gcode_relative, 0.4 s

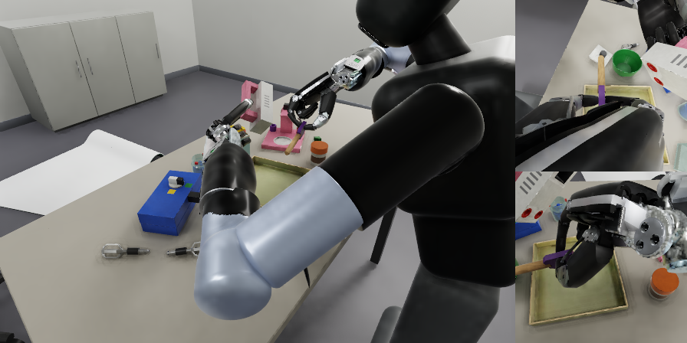R 258 24 188, -8 78 -62, 98 17 8, 7, tips 1 37 138, -7 62 129, -10 40 76, -28 43 76, -45 48 72. L 364 96 231, 17 -96 20, 65 -5 -76, 21, tips -21 23 138, -11 61 126, 0 49 79, 16 48 69, 34 54 70. Camera -32 591 496, 49 -67 -56, -81 -59 0

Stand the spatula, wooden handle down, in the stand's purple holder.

T1 G91 G1 X62.2 Y-65.3 Z12.7 A-18.1 B-15.6 C23.1 S0.0
T2 G91 G1 X0.0 Y0.0 Z0.0 A0.0 B0.0 C0.0 S0.0
